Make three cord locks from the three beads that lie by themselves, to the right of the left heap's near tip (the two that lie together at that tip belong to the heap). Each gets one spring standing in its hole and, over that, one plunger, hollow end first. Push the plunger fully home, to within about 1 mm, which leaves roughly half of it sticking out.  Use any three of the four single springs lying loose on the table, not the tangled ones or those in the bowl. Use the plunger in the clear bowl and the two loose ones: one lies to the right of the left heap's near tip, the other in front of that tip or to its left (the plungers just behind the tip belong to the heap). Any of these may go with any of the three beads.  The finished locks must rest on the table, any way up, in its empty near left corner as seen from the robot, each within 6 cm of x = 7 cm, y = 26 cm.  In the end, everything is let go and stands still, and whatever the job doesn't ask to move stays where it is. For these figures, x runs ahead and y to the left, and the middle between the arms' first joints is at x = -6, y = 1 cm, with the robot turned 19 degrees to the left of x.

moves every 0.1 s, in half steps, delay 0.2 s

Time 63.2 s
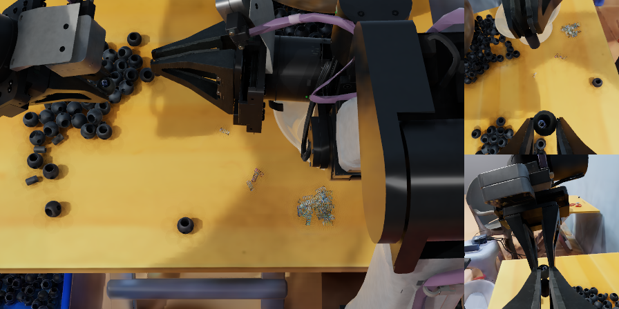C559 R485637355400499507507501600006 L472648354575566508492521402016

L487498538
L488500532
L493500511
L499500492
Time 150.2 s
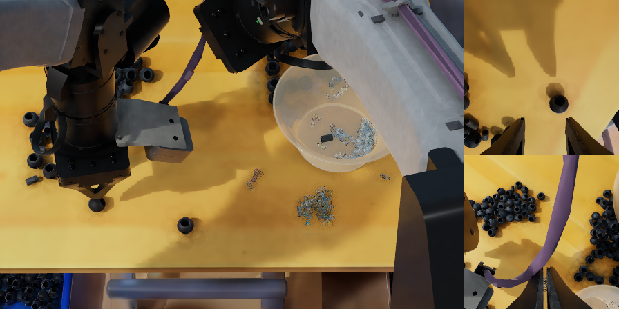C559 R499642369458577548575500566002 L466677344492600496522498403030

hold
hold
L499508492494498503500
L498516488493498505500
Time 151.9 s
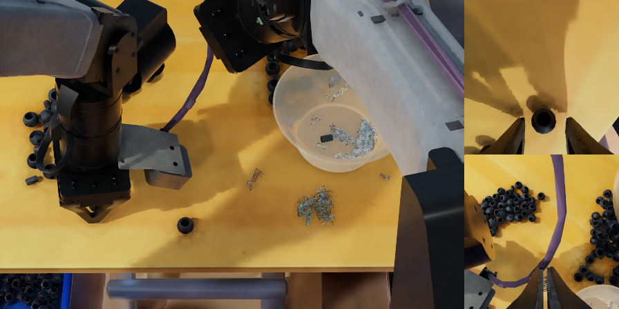C559 R499642369458577548575500566003 L465683341487599489521492403030

hold
hold
hold
hold
hold
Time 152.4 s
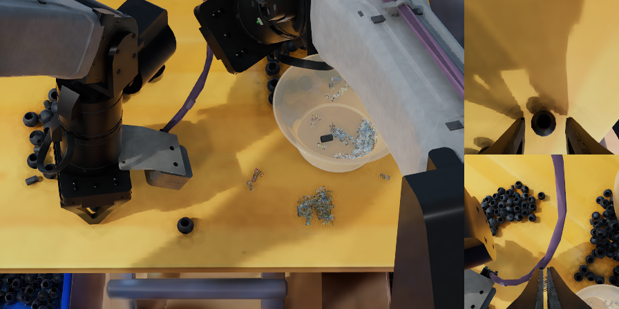C559 R499642369458577548575500566003 L465684341487598488522492403030

hold
L500500500500500500477
L500500500502500500477
L500500500500500500489
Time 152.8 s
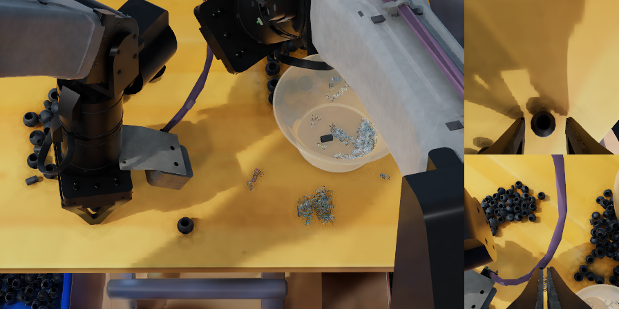C559 R499642369458577548575500566003 L465684341487598488523492403024

L500500500500500500492
L500500500500500500492
L500500500500500500492
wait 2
R491498493507496519498 L500484500
R484494486516492538498 L500470500
R475486479524484555498 L500446500
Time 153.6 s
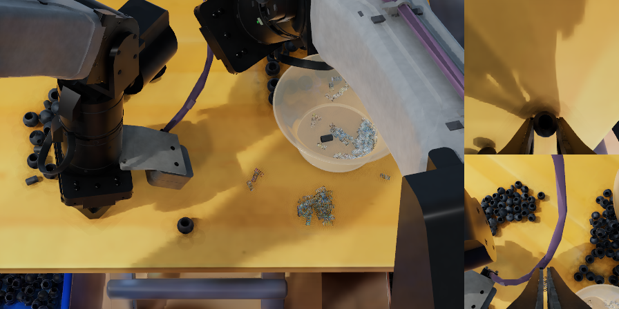C559 R499643369458577548576500566003 L465684341487598489523492403016

R460464486534478566498 L500426502
R450448491540470569498 L508416513497504478490
R446442492542464571498 L511418519488508459490
R448438487544456566498 L513426520482512442490
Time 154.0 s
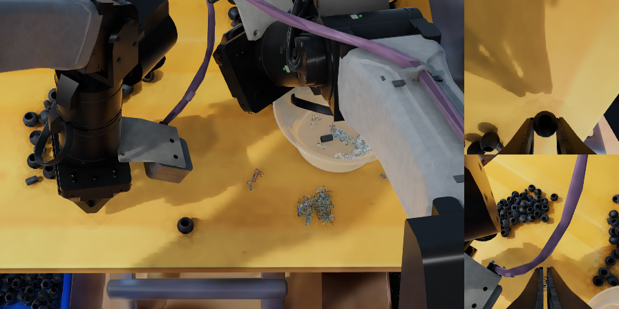C559 R499648364442564550572512568002 L465679341487598488523491403016

R449434481546452564498 L517428520482516432490
R450436477547444558498 L528428514489522425490
R453440470548440554498 L536424513495524420490
R454442464549434546498 L539422517507522418490
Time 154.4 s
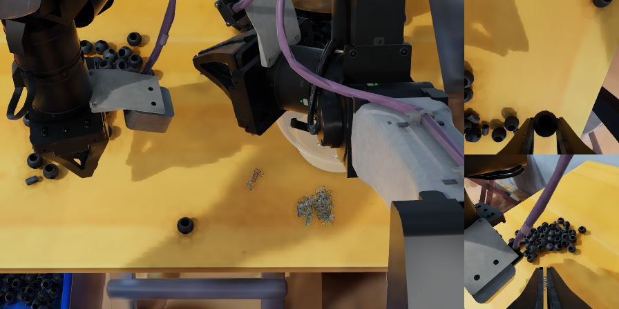C559 R494647361420536547556521580002 L465670346510598482520481404016

R458442458552432539498 L539418521514520415490
R452444460549438529498 L540418523522518416490
R448454461545446520498 L540412527531516417490
R435464469534460511498 L541408531541514417490
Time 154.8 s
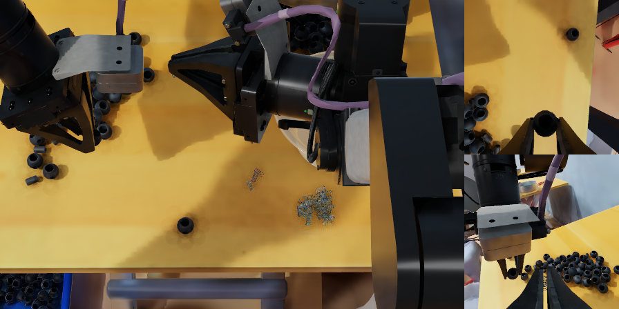C559 R488644359405510528529517594002 L467663349542589480506476403016

R424474479525474508498 L539404531547512419490
R447478493519486505498 L532424524538508438490
R472482504513496504498 L524444513528506458490
R492482513508502503498 L519460507519506475490
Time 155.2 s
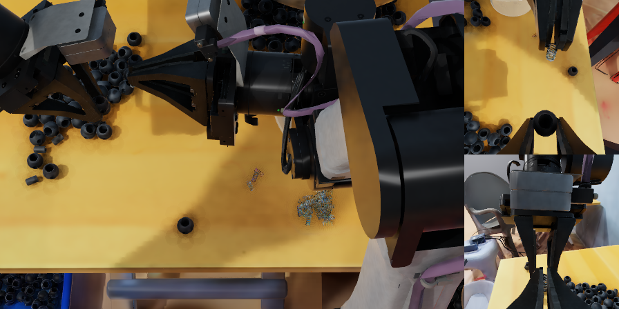C559 R478642354400501508508506599003 L470654353569572489496489401016

R496484515506502501498 L513468504514504482490
R496486515 L509472505512502486490
R498488512 L507474503510500488490
R497492508 L505476503509500491490
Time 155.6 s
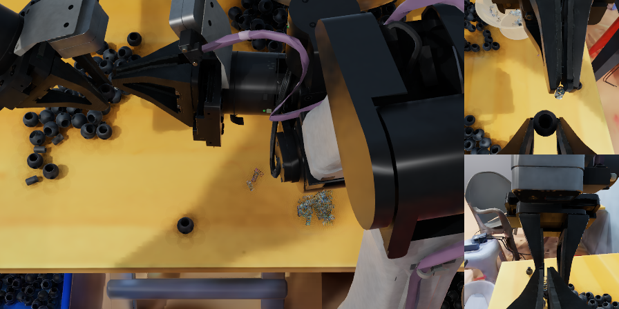C559 R476641354400500507507502600002 L472651354576565491493495400016

R499496504 L502484502505500493490
L500494500
hold
hold
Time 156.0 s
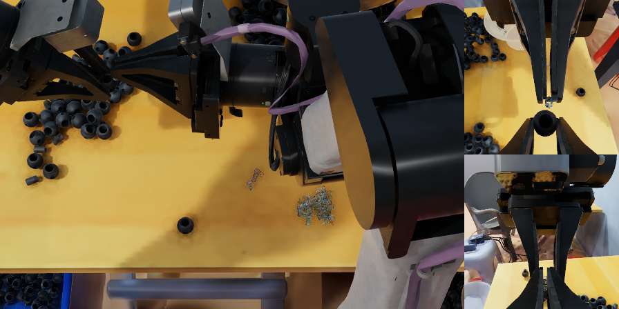C559 R475640355400500508508501600002 L473648355579562494493500400016

hold
hold
hold
hold
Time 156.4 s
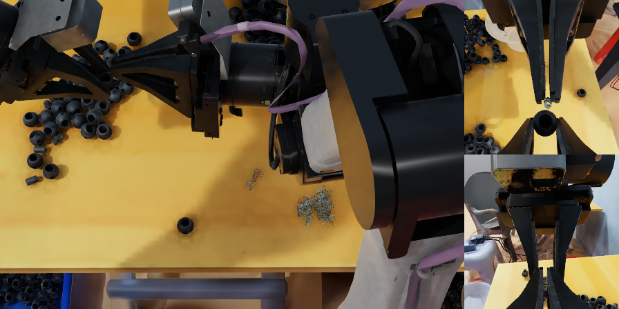C559 R475640355400500508508502600002 L473648355579561494493501400016

hold
hold
hold
hold
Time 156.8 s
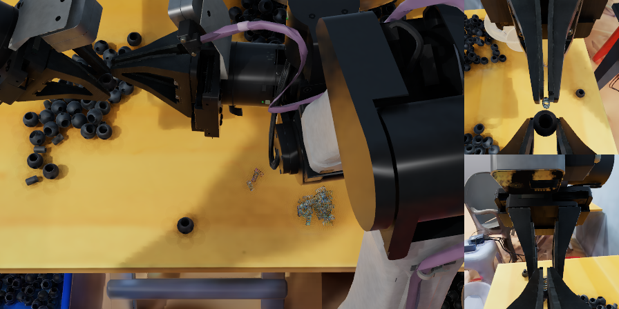C559 R475640355400500508508501600002 L473648354579561494493500400016

R494500501
R488502500
R488502502
R488504500
R488504500
R490506499
R492506499
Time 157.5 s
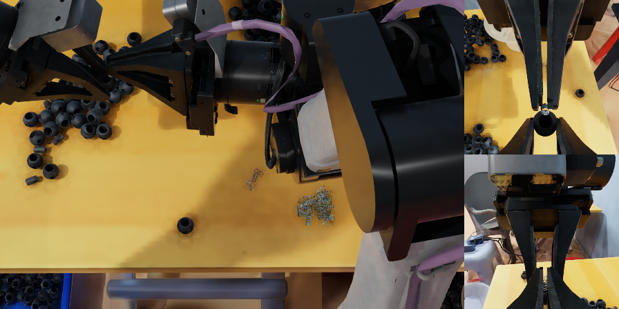C559 R474640356400500508508501600002 L473648354579561494493500400016

R494506501
R496506501
R496506501
R496506499
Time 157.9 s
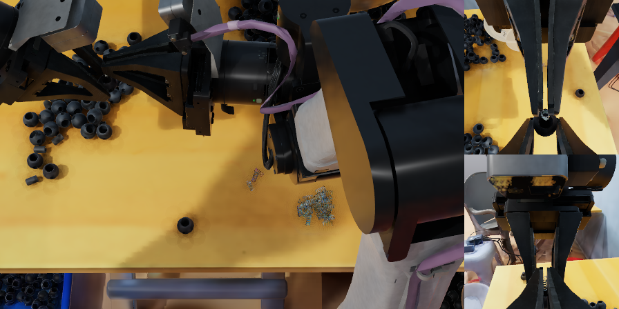C559 R473640355400500508508500600002 L473648354579561494493499400016

R496506501
R498506500
R498504500
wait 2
R500506500
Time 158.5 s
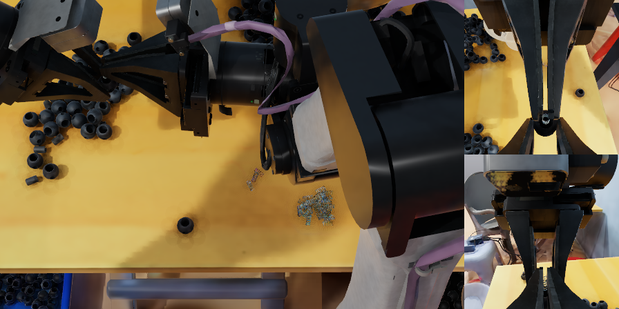C559 R473640356400500508508501600002 L473648354579561494493499400016

R500510500
R502512500
R502508498
R502504498
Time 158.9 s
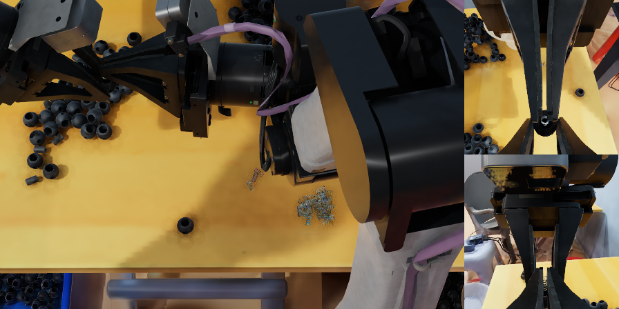C559 R473641356400500508508501600002 L472648354579561494493499400016

R501502496
R502504498
R502504498
R502504498
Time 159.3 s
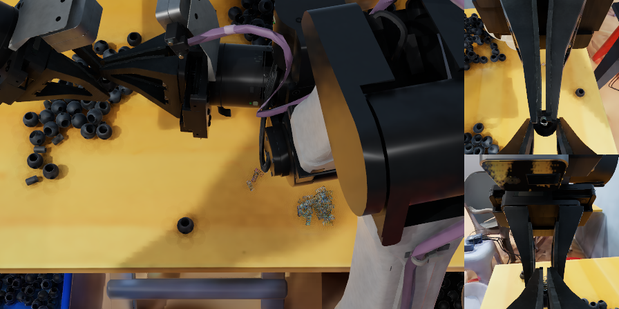C559 R473641356400500508508500600002 L472648354579561494493500400016

R501504496
R502504498
R501504496
R502504498
R501504496
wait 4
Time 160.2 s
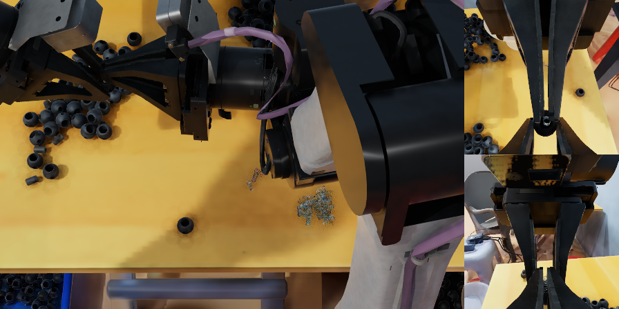C559 R473642355400500508508501600002 L472648354579561494493500400016

R500500502
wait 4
R500498502
R500496502500502502498
R500496502
hold
hold
hold
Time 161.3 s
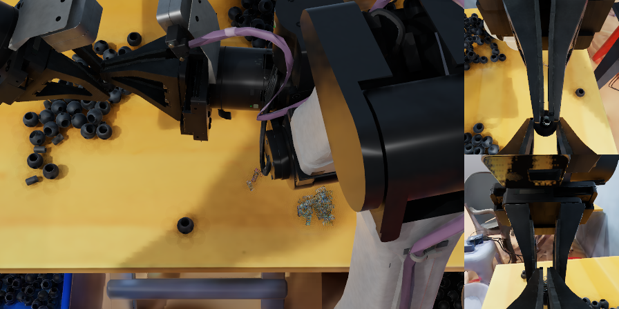C559 R473642356400500508508501600002 L472648354579561494493500400016

hold
hold
hold
R500502500498500498514
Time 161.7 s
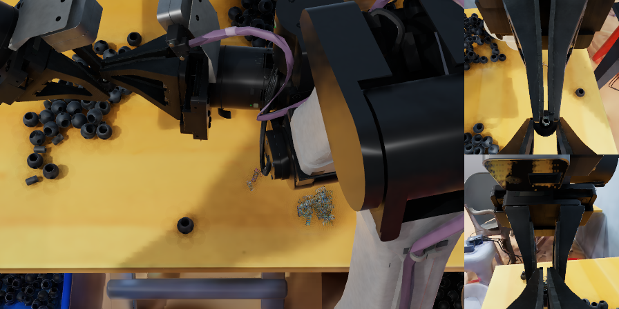C559 R473641356400499508508501600002 L472648354579561494493500400016

R500500500500500498507
hold
hold
R500494500
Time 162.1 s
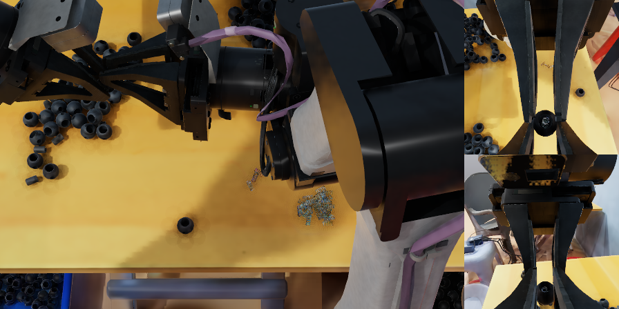C559 R473642356400500508508502600012 L472648354579561494493500400016

R500492500
R500492500
R500496500
hold
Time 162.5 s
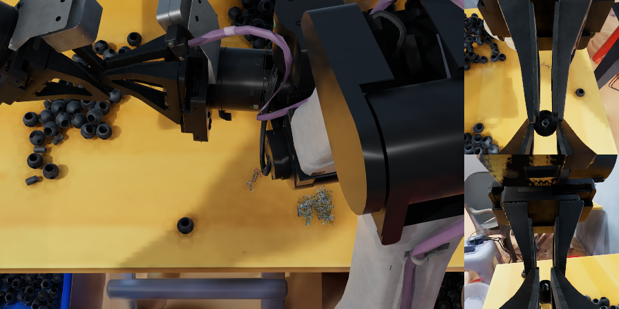C559 R473642356400500508508502600008 L472648354579561494493500400016

R504488499
R510478501
R540476496
R566480495
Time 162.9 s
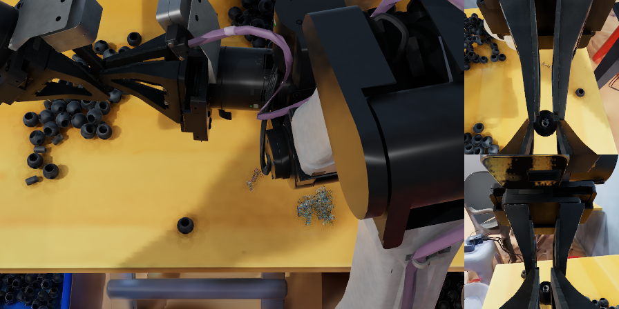C559 R473642355400500508508502600008 L472648354579561494493500400016

R523518489488506484506 L467494497500486500490
R462554477477512467506 L434490493500474500490
R421576469472512447500 L409484485500464500490
R423594483472516433500 L405478473500464500490
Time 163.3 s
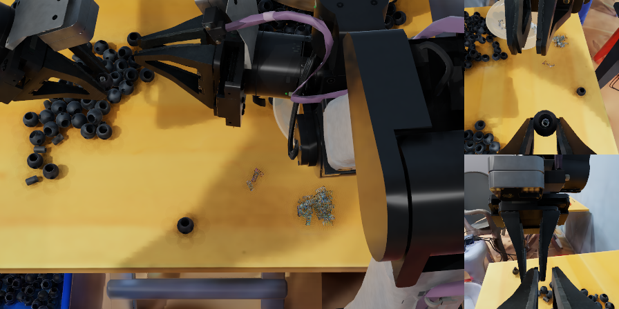C559 R480637357401502514514500599012 L470648355579561497496499400016

R443600500477516423500 L411476468500466500490
R456600502484510415500 L412480466498466500490
R465594495490500413500 L414484464496466501490
R471592492493492410500 L414484464496468501490
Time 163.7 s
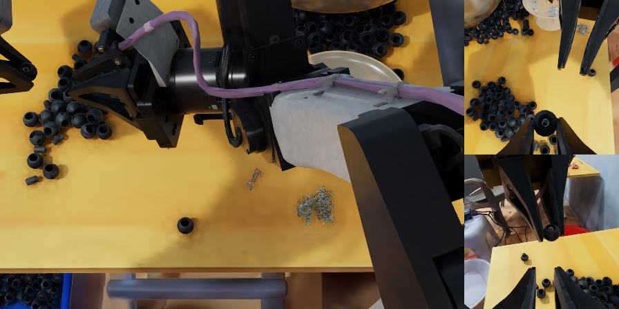C559 R465645353406531515517503599013 L452645355577561517520501402016

R476592487495484410500 L416484464498468500490
R481588482497478411500 L416482465498468498490
R487580480500472413500 L417478467500468500490
R489574479502466415500 L415474472500468500490
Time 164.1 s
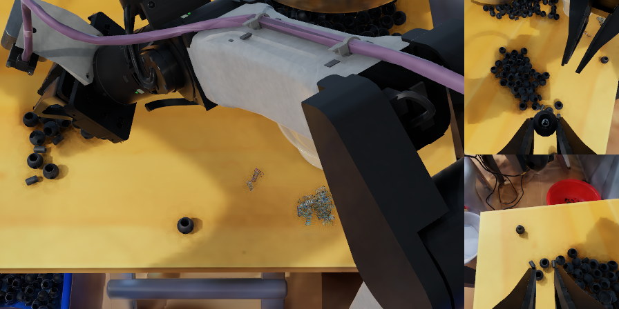C559 R457651353422561512512496599013 L438643353573561531540500408016

R493568479504460417500 L415474474500468502490
R495564479504456417500 L416476476498468500490
R499562476505452419500 L449486481498480498490
R501560478503450419500 L482496486495494497490
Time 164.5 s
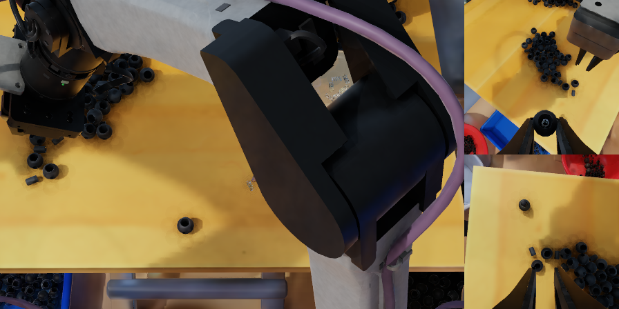C559 R449660352453588504490490599013 L419639349562561549561502421016

R509566477500454429500 L507500491495502497490
R517572477499460437500 L513500492495504497490
R529586480495474454500 L511498494
R528594484495484468500 L511498494
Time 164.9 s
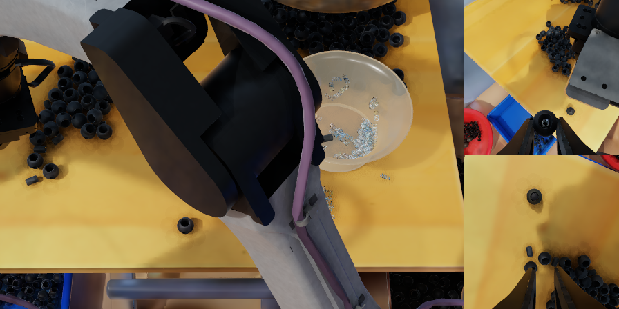C559 R442666352484599502463492593013 L413638347558561553567501426016

R521570489495492480500 L510498497
R514550488494496489500 L506498497
R507532489495496493500
R506526487495498493500
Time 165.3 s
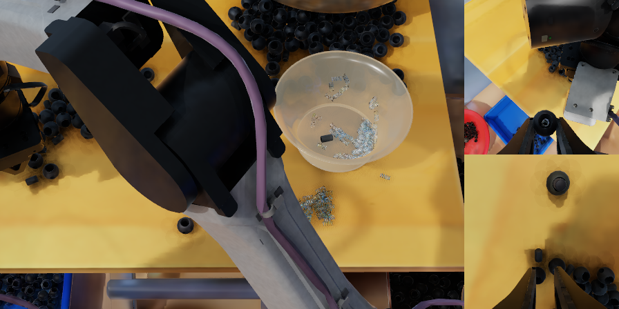C559 R445676351497600501455498589013 L414638347559562552566499425016

R508526485493498493500
R508526485493498493500
R508526485493498493500
R508520489495500495500
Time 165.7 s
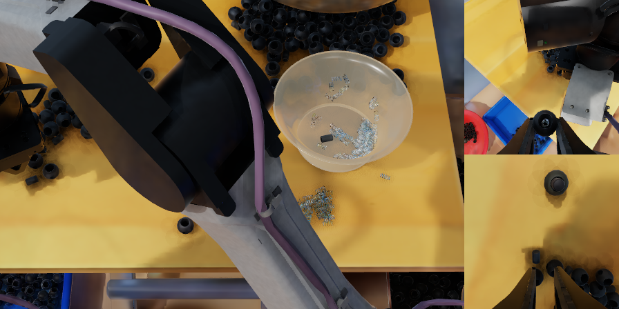C559 R445676351498600502455497589013 L414638347560562551566499425016

R505510493
hold
hold
hold
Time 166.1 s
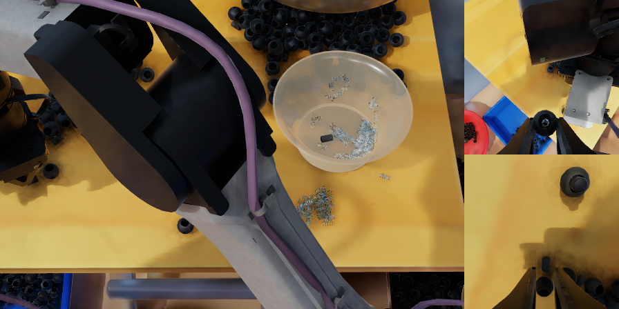C559 R446680349501600500454501589013 L414638347560562551566499425016

R494506499
R490512497
R490512499
R490516499
R490514503
R491514505
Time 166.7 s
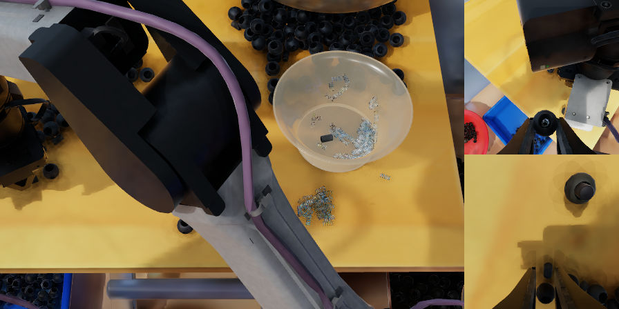C559 R445681349501600499453501588013 L414638347560562551566499425016

R492516503
R494514503
R496512501
R498510500
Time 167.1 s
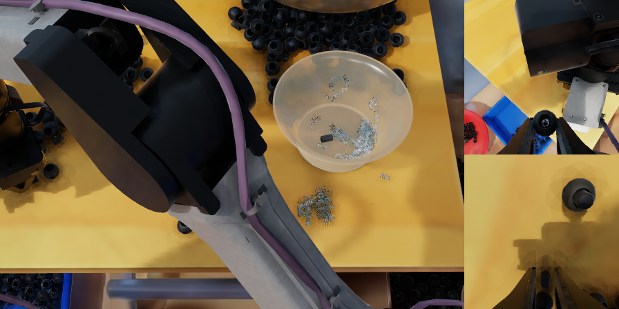C559 R444683349501600500453501588013 L414638347560562551566499425016

R498508500
R498508500
R500508500
R500510500
